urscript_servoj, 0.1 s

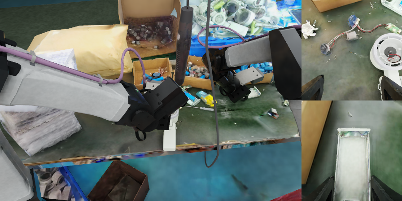R joints 20 137 95 -45 42 88, 460 -265 15, 27 -62 -74, -93 -36 -4, 42. L joints -55 100 55 -20 -34 -42, 290 59 86, 66 4 -75, -6 -99 -10, 65. Camera -81 4 569, 66 10 -75, 9 -99 -4
servoj([0.3411, 2.3932, 1.6620, -0.7804, 0.7374, 1.5431]) # right
rq_move(135) # right
servoj([-0.9626, 1.7491, 0.9608, -0.3489, -0.5927, -0.7313]) # left
rq_move(69) # left

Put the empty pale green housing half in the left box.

servoj([0.3408, 2.3984, 1.6478, -0.7796, 0.7419, 1.5423]) # right
rq_move(255) # right
servoj([-0.7716, 1.6740, 0.9683, -0.4159, -0.3524, -0.5057]) # left
rq_move(65) # left
